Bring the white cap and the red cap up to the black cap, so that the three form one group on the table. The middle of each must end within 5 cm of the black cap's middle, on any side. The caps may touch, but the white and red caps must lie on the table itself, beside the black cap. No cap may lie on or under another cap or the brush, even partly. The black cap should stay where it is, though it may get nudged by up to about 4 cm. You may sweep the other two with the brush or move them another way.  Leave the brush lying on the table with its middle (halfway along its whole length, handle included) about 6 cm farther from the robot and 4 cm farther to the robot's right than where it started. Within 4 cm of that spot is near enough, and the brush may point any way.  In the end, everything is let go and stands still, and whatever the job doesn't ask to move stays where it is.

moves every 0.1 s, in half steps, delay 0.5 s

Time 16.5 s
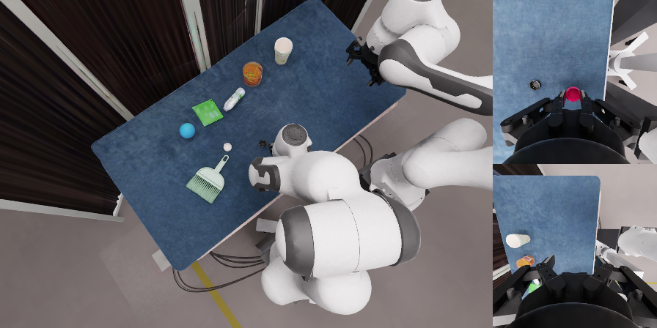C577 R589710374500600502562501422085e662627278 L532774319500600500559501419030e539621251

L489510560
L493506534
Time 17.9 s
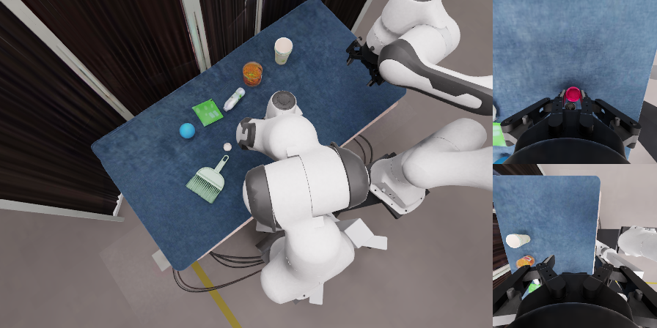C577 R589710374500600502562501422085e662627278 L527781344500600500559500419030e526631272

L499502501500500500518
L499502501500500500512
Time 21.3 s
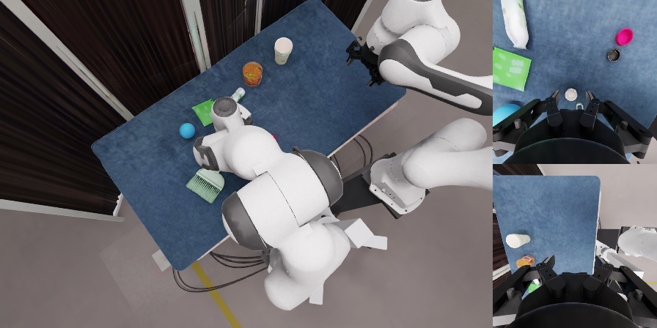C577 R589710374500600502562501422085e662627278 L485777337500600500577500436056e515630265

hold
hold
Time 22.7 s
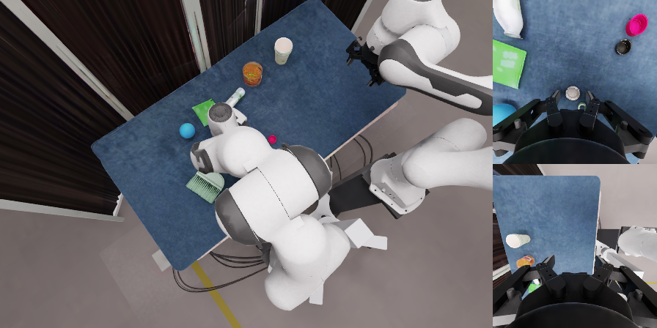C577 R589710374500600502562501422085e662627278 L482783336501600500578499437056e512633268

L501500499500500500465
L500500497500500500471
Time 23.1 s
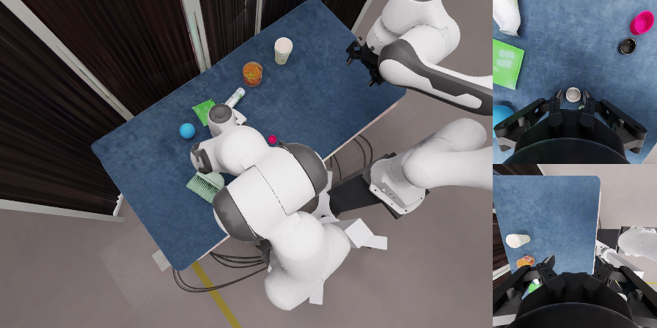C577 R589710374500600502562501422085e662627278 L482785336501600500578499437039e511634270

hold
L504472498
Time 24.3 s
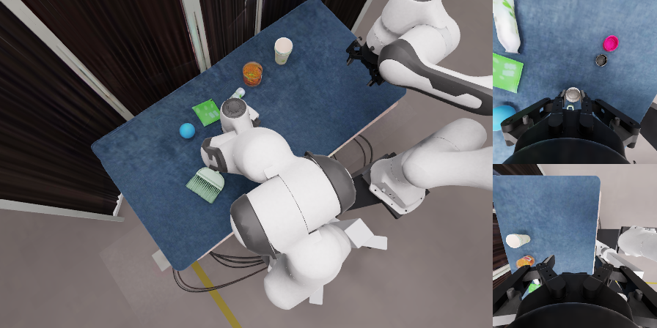C577 R589710374500600502562501422085e662627278 L493774336500600500578499437029e520627263

L530528497
L524522500
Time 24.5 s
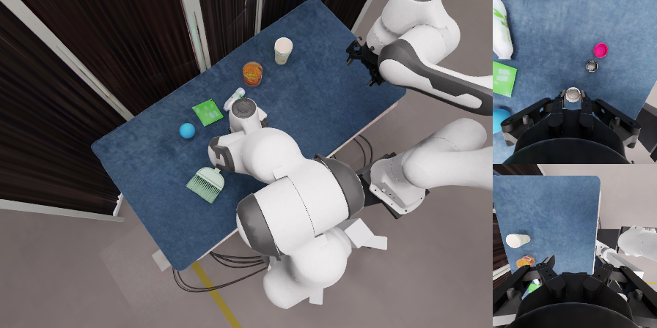C577 R589710374500600502562501422085e662627278 L501774335501600499578499437029e523626262

L513514498
L506514497
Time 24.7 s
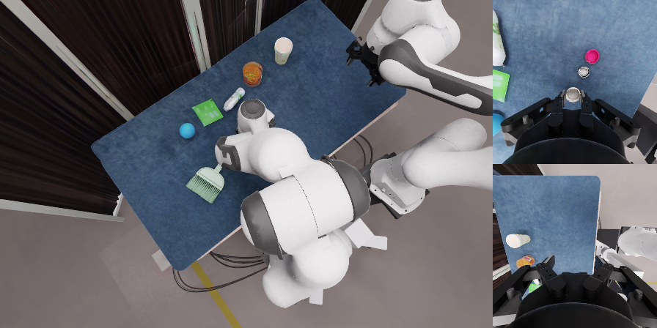C577 R589710374500600502562501422085e662627278 L505775335500600500578499437029e524626262

L501516499
L497516500
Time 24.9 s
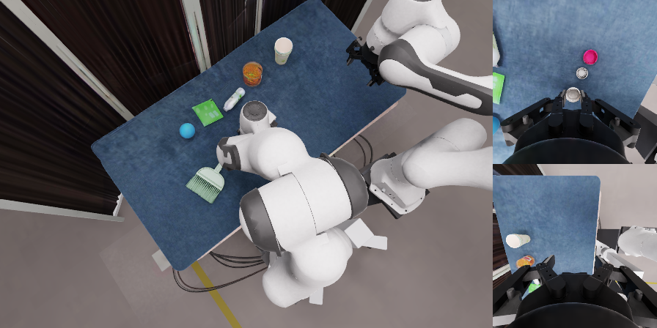C577 R589710374500600502562501422085e662627278 L508778334501600499578499437029e524627264

L497514500
L500514500
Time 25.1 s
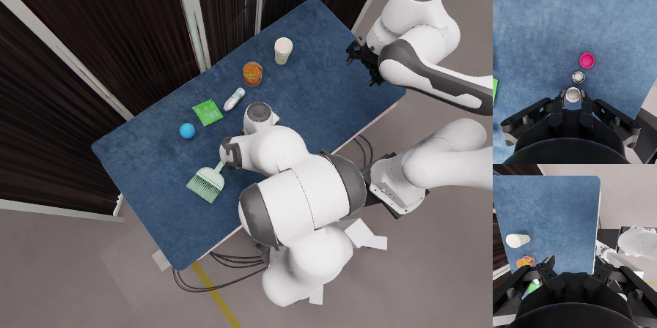C577 R589710374500600502562501422085e662627278 L510780334501600500578499437029e524628265

L500510500
L499506501500500500519
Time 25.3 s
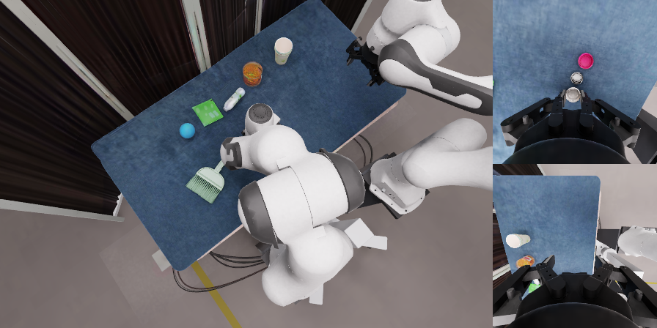C577 R589710374500600502562501422085e662627278 L510781334501600500578499437029e523628267

L499502501500500500519
L499500499500500500519
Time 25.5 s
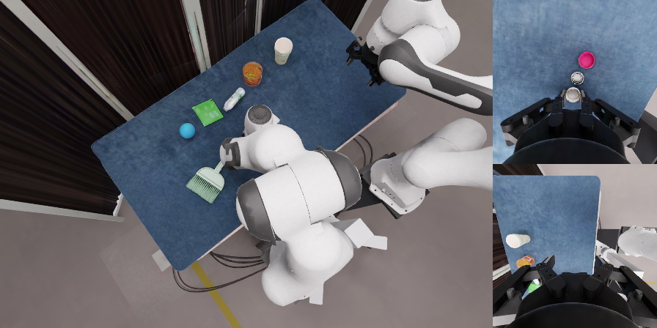C577 R589710374500600502562501422085e662627278 L510783334501600500578499437029e522629268

L499502499500500500512
hold
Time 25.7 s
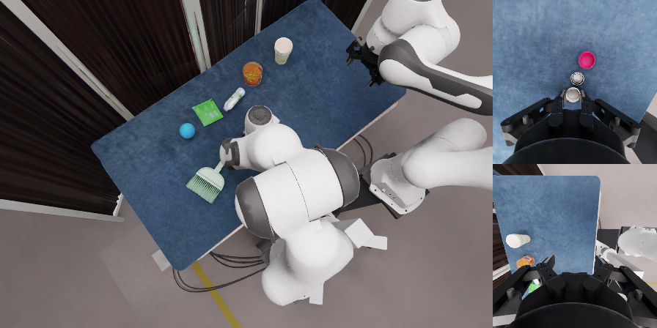C577 R589710374500600502562501422085e662627278 L510784334501600500578499437029e522630269

hold
hold
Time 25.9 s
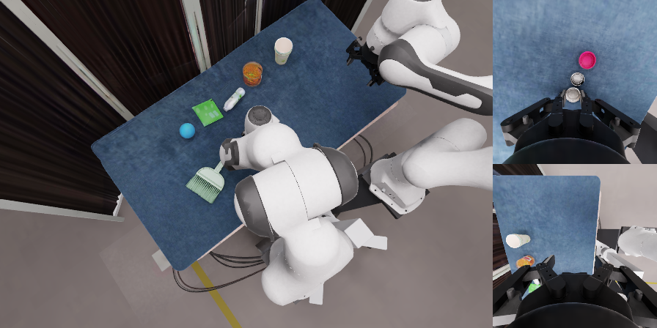C577 R589710374500600502562501422085e662627278 L510784334501600500578499437033e522630269

hold
L499474499
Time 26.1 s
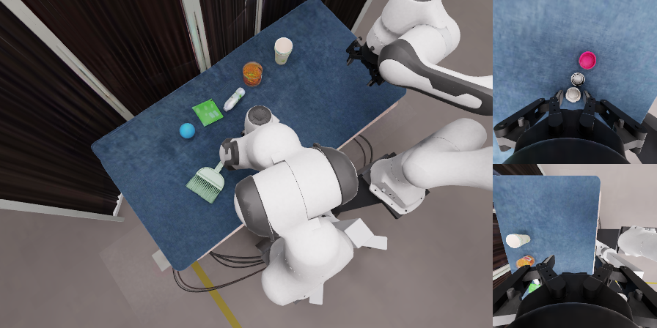C577 R589710374500600502562501422085e662627278 L510784334501600500578499437046e522630269

L499450499
L472438483500498500500
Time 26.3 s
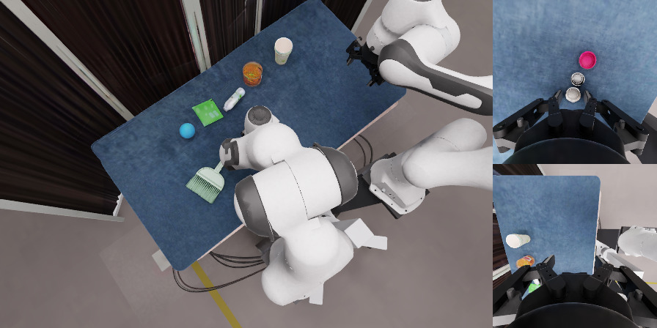C577 R589710374500600502562501422085e662627278 L510785334501600500578499437048e522630269

L447448466500496500500
L433480458500494500500
L439500463
L452508472500498500500
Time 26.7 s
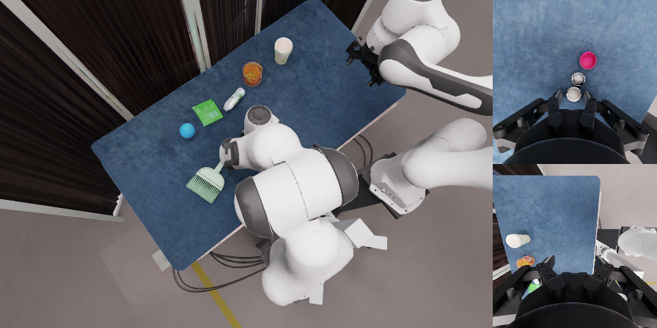C577 R589710374500600502562501422085e662627278 L510782335501600500578500437048e522629267

L446506473500496500500
L443506470500496500500
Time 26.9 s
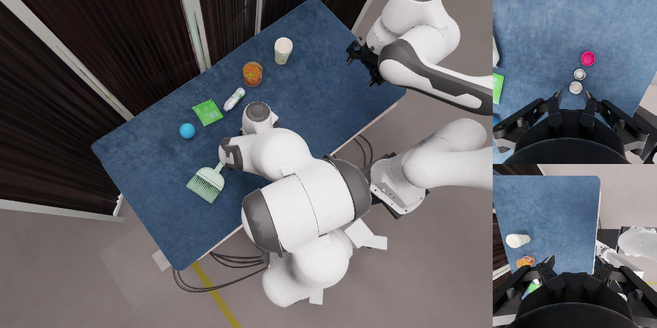C577 R589710374500600502562501422085e662627278 L506775333500600500578500438048e525626262

L448506471500496500500
L472506486
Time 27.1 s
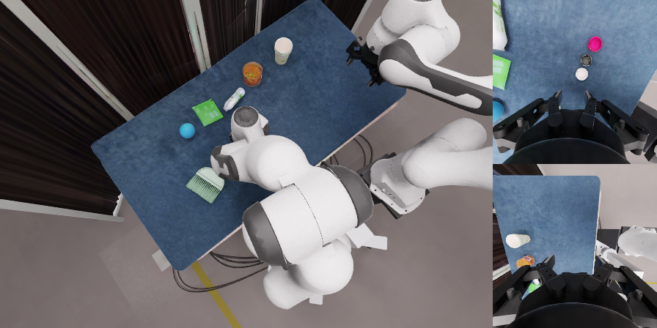C577 R589710374500600502562501422085e662627278 L498774328500600500580500439048e525625258

L480504490
L477502490501498499500
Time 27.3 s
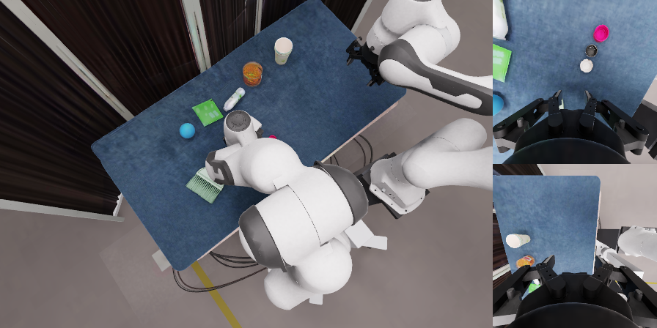C577 R589710374500600502562501422085e662627278 L493775325500600500580500440048e523625258

L467504483
L474504487
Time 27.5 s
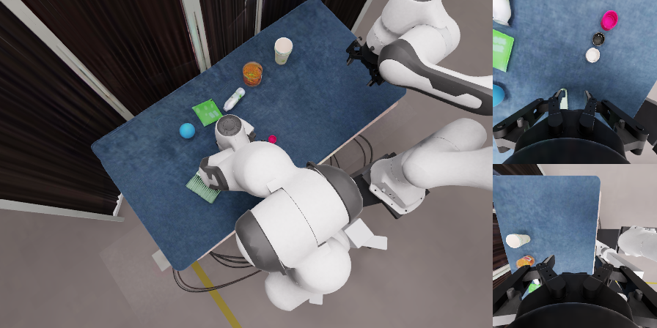C577 R589710374500600502562501422085e662627278 L487775322500600500581500442048e521625257

L487504494
L493500496
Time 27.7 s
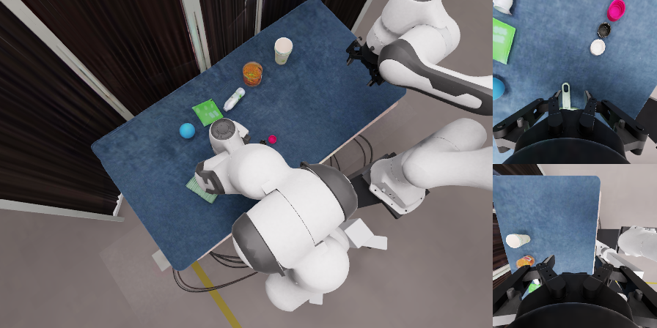C577 R589710374500600502562501422085e662627278 L484776320500600500582500442048e520625257

L491500495
L488502495500498500500
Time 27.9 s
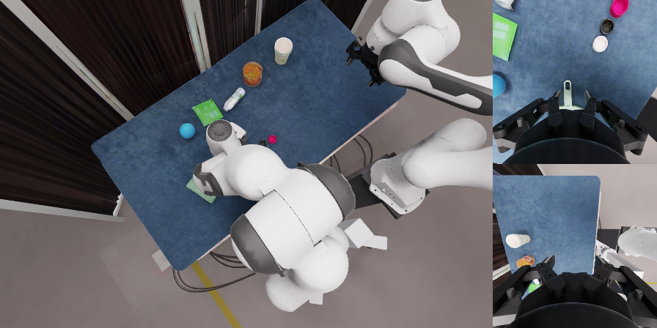C577 R589710374500600502562501422085e662627278 L481776319500600500582500443048e519626257

L488502495
L487502494
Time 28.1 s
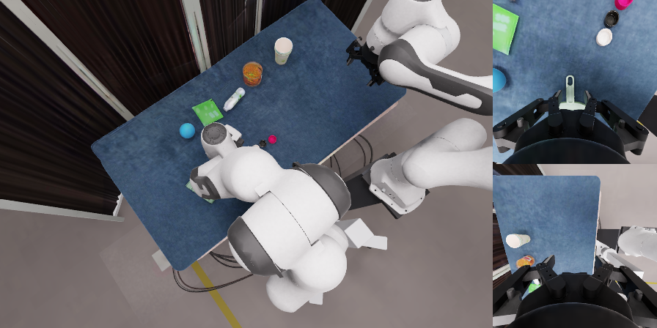C577 R589710374500600502562501422085e662627278 L478777318500600500582500443048e518626257

L488500495
L494500497
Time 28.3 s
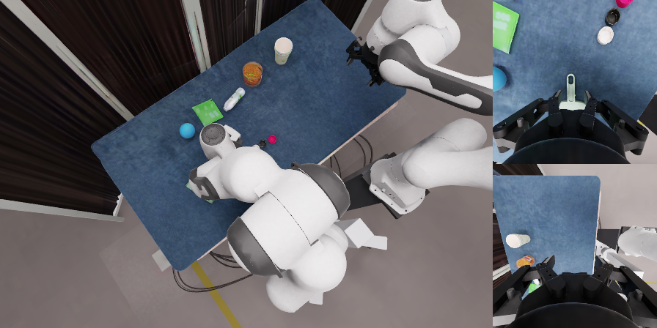C577 R589710374500600502562501422085e662627278 L477777317500600500582500443048e517626257

hold
hold
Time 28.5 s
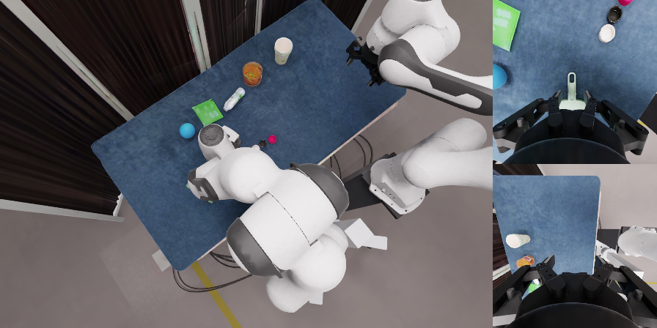C577 R589710374500600502562501422085e662627278 L476777317500600500583500444048e517626257

hold
hold
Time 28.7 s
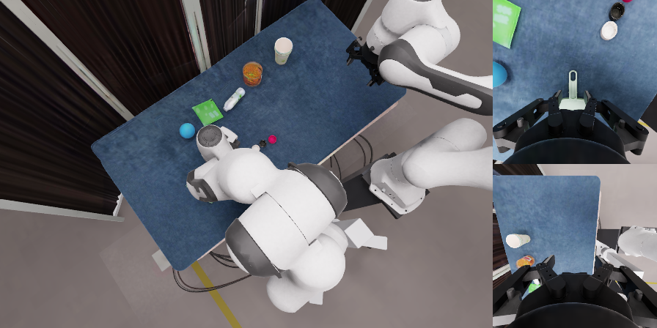C577 R589710374500600502562501422085e662627278 L475777316500600500583500444048e517626257

hold
L500512500
